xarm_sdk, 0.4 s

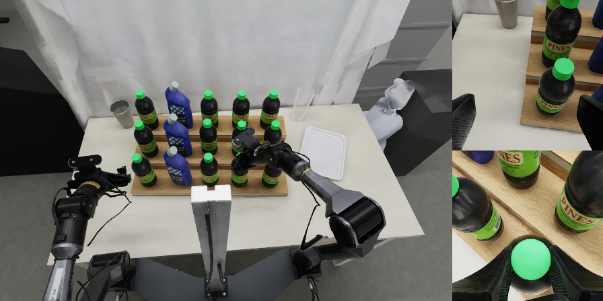R 319 -109 213, 47 37 -80, 60 -80 -2, 30. L 245 311 290, 78 7 -63, 7 -100 -3, 87. Camera -159 -22 976, 56 -4 -83, -6 -100 0
right.set_servo_cartesian([319.2, -109.0, 212.8, -178.7, -36.9, 36.1])
right.set_gripper_position(258)
left.set_servo_cartesian([245.1, 311.0, 290.0, -177.6, -51.2, 1.9])
left.set_gripper_position(742)

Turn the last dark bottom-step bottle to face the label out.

right.set_servo_cartesian([327.7, -114.5, 235.1, -178.1, -40.7, 15.0])
right.set_gripper_position(24)
left.set_servo_cartesian([245.1, 310.9, 290.0, -177.8, -51.2, 2.1])
left.set_gripper_position(750)
